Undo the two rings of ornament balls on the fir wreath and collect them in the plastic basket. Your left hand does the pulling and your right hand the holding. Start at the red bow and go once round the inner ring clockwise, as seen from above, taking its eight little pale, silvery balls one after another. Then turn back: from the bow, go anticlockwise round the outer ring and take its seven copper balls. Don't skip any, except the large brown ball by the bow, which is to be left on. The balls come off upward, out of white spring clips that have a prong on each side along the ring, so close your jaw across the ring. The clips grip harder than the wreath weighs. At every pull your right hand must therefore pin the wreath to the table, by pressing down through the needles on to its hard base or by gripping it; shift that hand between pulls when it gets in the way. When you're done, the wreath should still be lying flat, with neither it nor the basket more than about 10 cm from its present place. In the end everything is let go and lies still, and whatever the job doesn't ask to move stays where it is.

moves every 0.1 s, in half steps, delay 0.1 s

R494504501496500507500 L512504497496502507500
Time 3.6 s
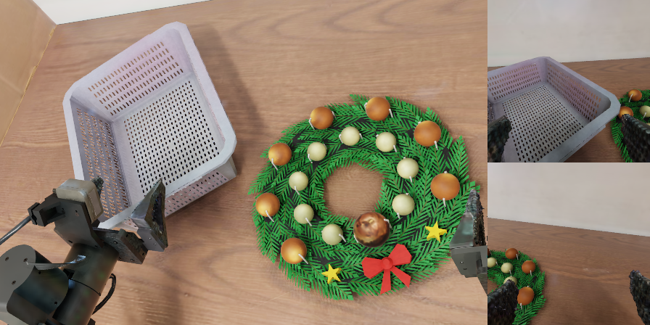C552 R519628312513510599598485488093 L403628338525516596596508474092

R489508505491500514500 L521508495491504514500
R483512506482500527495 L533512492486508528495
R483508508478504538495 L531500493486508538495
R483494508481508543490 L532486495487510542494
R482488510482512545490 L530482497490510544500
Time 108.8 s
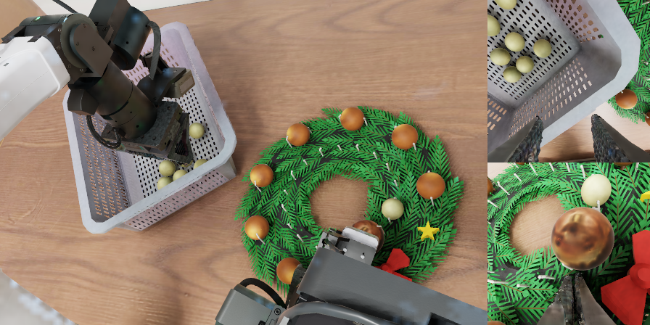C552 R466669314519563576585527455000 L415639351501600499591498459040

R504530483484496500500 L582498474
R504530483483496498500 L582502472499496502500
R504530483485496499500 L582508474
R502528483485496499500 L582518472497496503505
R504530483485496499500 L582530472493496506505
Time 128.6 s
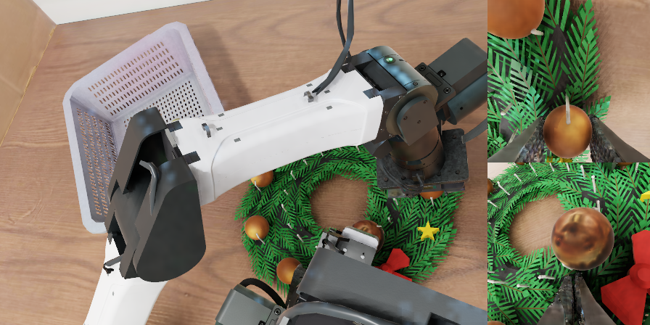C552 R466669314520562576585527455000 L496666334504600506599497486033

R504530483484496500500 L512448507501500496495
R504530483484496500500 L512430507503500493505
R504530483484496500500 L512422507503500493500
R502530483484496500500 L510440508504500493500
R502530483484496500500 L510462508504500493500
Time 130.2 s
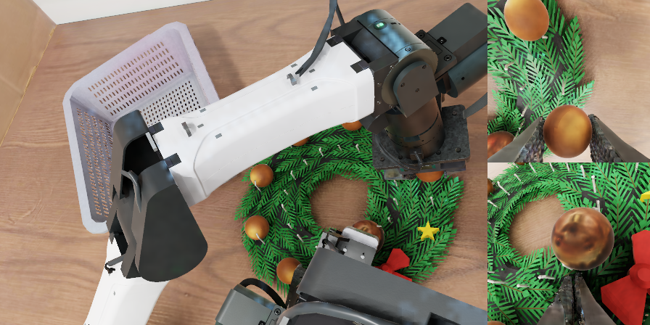C552 R466669314520562576585527455000 L497655335505600507599496486034

R502530483484496500500
R502530483484496500500 L498504500
R502528483484496500500 L498506499
R502530483484496500500 L498506499
R502530483485496499500 L498506500
R502528483485496499500 L498506499
R504528483484496500500 L498506499
R504530483484496500500 L498504499
R502530483484496500500 L498504500
R502530483484496500500 L498504499
R501510496484496500500 L483498506498498500500
R499492506484496500500 L464490513498494500500
R495474505486496501500 L443480520498490500500
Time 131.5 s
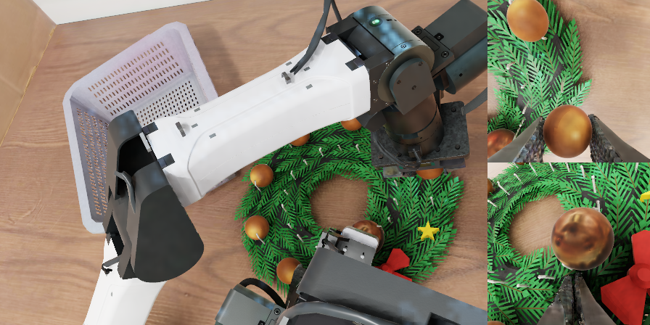C552 R466669314520563575586526455000 L496654334505600507599496486034

R495456505490496502500 L433468530499486496500
R490430509497498505500 L428464534499486496500
R483406516504498509500 L427468530499486496500
R476392530512504518500 L428476527497488497500
R476388539516508523500 L428482525497488497500
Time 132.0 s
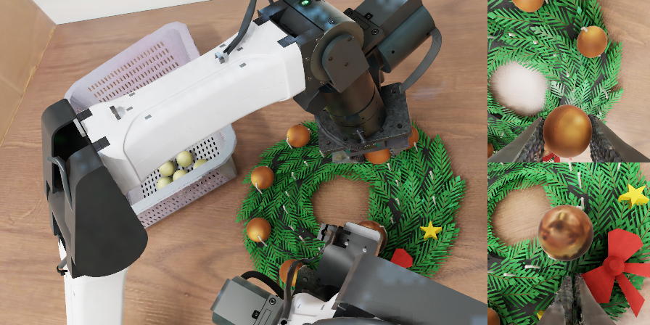C552 R469664310521573565588515455000 L480646342504600508600496498034

R495398548514514525500 L428484525495490497500
R513404556513518528500 L430484525495490497500
R530424565511522530500 L429486523495490495500
R537442569511520528500 L429488521495490495500
R539464569508518527500 L429488523495490495500
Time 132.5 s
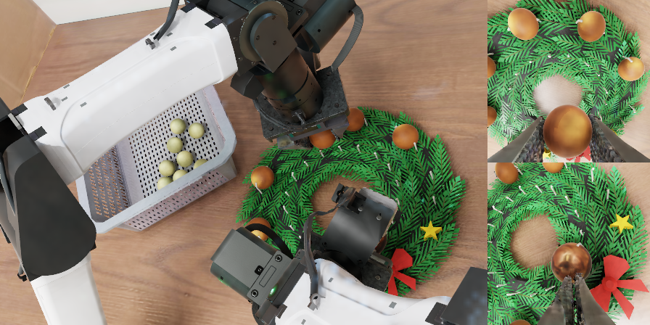C552 R474656315520576562580524445000 L466642348504600508600496509034

R544476564507516523500 L432490524497490495500
R548490556505514519500 L431494522495490495500
R552498554502516518500 L429496521495490495500
R552502554504512516500 L429498521495490495500
R552508554503510512500 L429498521495492495500
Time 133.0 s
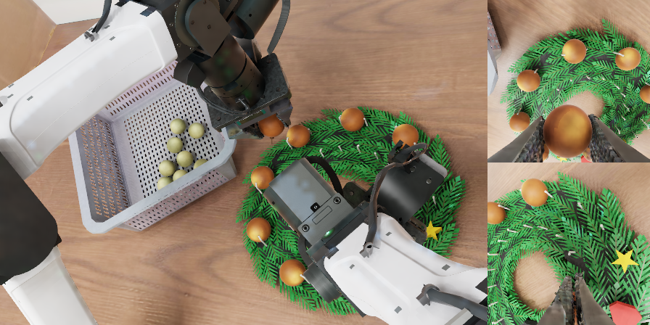C552 R484659327516580558565535433000 L448639355504600508598495521034

R535500537503504505500 L431500522495492495500
R518488524 L429502521495492495500
R507476519510498498500 L428506519495492495500
R507474523512500497500 L428508519495492495500
R509472522512502497500 L431510520495492495500
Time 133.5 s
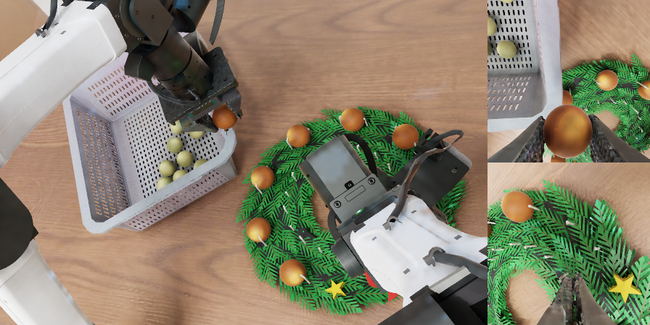C552 R487662329513582555563536431000 L433638362503600508595494531034

R510474518510504498500 L431512520494492493500
R506476515510504498500 L433516520494492493500
R504476516510504498500 L433518522496492493500
R501478514508502498500 L435522521497492495500
R499480513506502501500 L436528523497492495500
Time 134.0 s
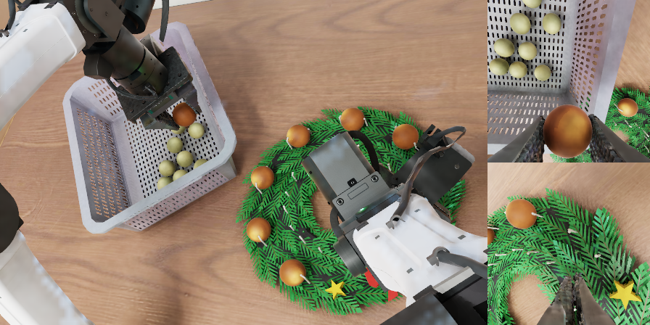C552 R489661330515581557563536432000 L415639369504600508591493542034

R496484511 L435536521494492493500
R497490507 L435544521492492494500
L437556521490492494500
L442568522488492495500
L445578521488492495500
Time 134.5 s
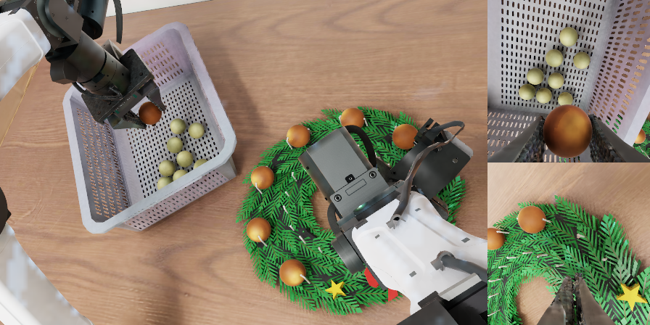C552 R489659331515580559563538432000 L400641374504599510586491550034

L447580519488492493500
L454588515490492492500
L459596510490490492500
L476606502488492493500
L486608493486494493500
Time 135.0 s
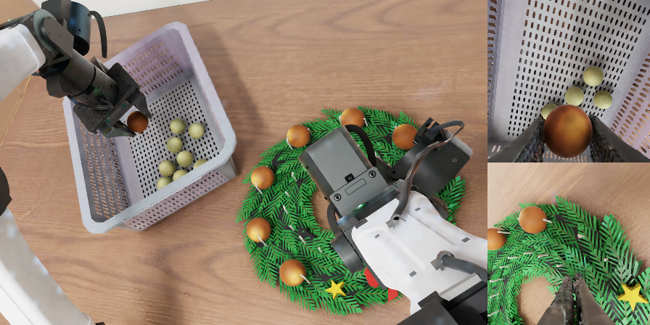C552 R489659332515580559563538432000 L388651380504599511581490558034

L497592488486498493500
L503574485488498493500
L505562486490500492500
L507552486490500492514
L507548486488500493513
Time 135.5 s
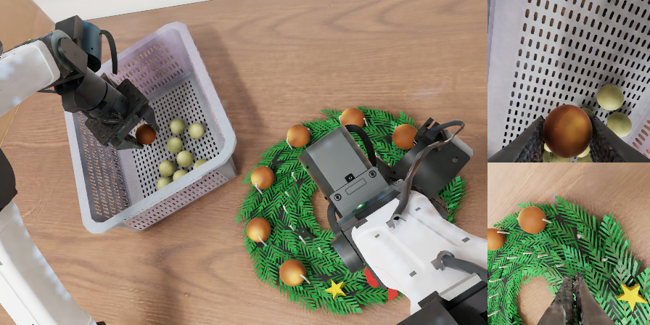C552 R489659332515580558563538432000 L386661381504599510580491560039

L507534486490500494507
L507522488490500494500
L507512488490500494500
L506506490492500494500
L506500499497500495500
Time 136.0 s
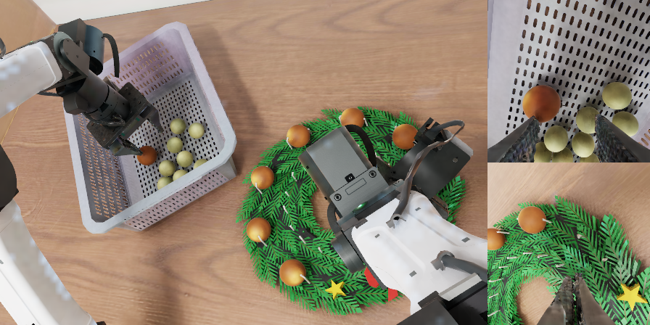C552 R489659332515580558563538432000 L387662379504600507580493560046

L505492505
L506486507
L507482511
L505484511503500493500
L505488511503500495500
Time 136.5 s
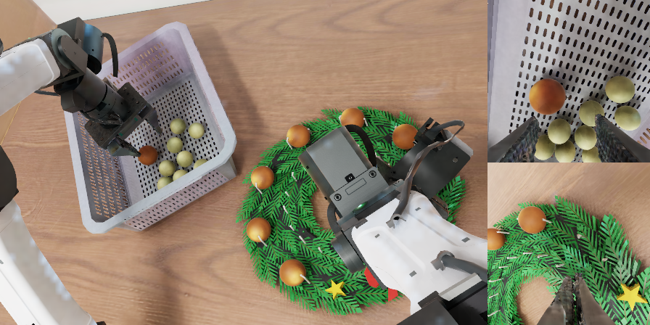C552 R489659332515580558563538432000 L387660378504600504580494560046

L506492509503500495500
L506494509503500495500
L506494509503500495500
L506494509503500495500
L506494507
L503496505
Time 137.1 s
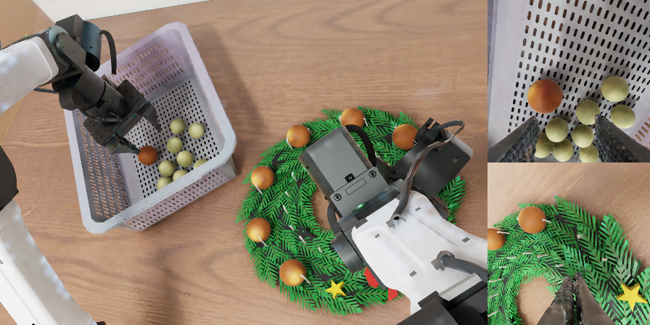C552 R489659332515580558563538432000 L387659379505600505580493560046

hold
hold
hold
hold
hold
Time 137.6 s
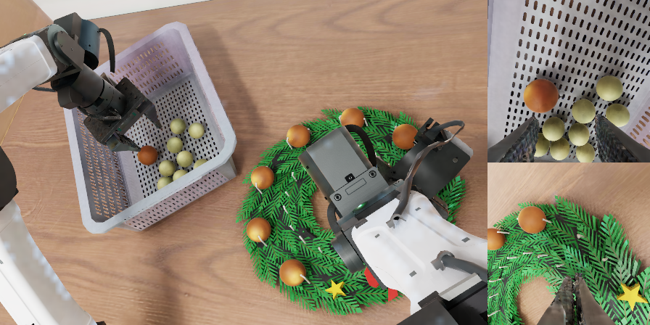C552 R489659331515580558563538432000 L387659380507600506580491560046

L509484496
L519466493
L537448493502502500500
L552434496506502499500
L573432495508502498500
L578440490508502498500
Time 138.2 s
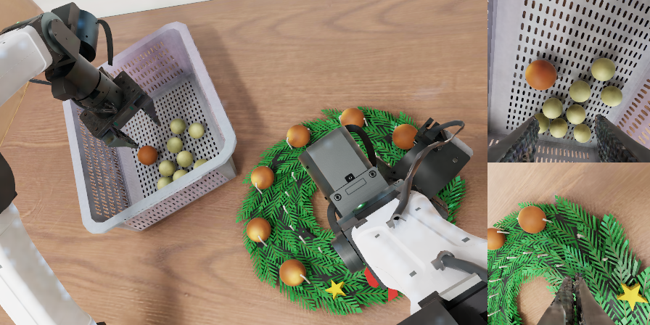C552 R489659331515580558563538432000 L393651377507600504580492559046

R502514501 L581452485506500499500
R505526503 L582458483
R504540501 L584464482
R508560490493498496500 L586466482506498499500
R509570479488498493500 L586470480506496499500
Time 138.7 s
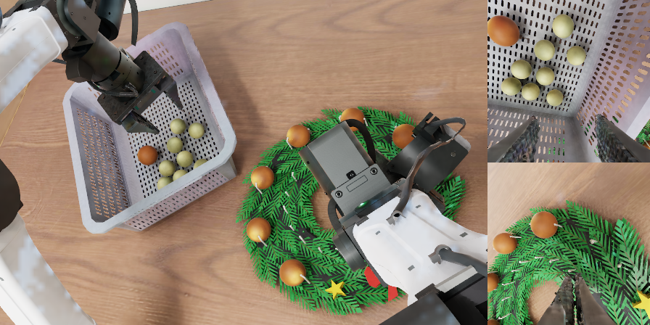C552 R488659335513577563561543434000 L409643374508599506582490557046

R512568474488498493500 L585474478
R511560477490498494500 L585478476504496499500
R511554477490498494500 L585482476
R512552473490498494500 L583484476
R512552471490498494500 L583484478504496501500
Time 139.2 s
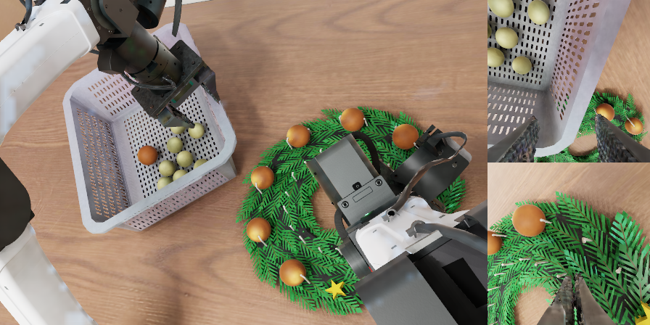C552 R488665335514577562561543434000 L426640370510599507582488556046

R511550469488498493500 L581490479
R509548469488498493500 L581496479504496501500
R510544471490498494500 L579506477
R510542471490498494500 L579512477501496504500
R510538471490498494500 L580520481499496506500
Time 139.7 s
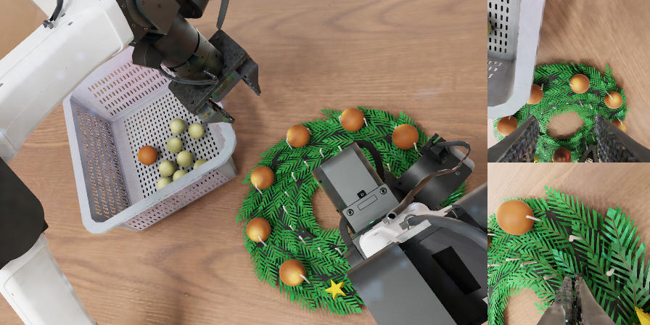C552 R488668334514578561562542433000 L445636364514599510583483554046

R508534473490498494500 L580530481497496507500
R509532475492498494500 L579540479498496509500
R509532475492498494500 L577542480498496509500
R509532475490498494500 L577542480500496508500
R509532475490498494500 L578544482500496508500
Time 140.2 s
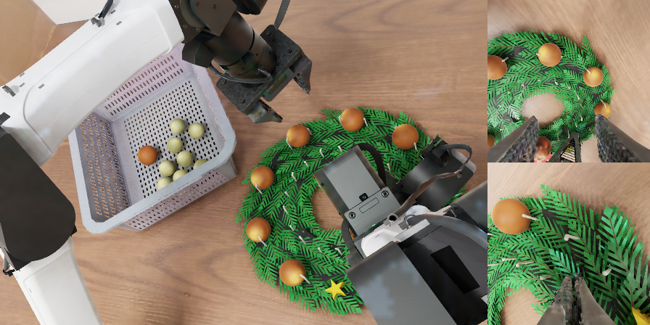C552 R489669333514578561562542433000 L462637360515598510583482553046

R508526480493498496500 L578548482500496508500
R508526480492498494500 L578552484502496508500
R508526480490498494500 L576556484502496508500
R508526480490498494500 L576560484502496508500
R508526480489498496500 L573568489501496506500
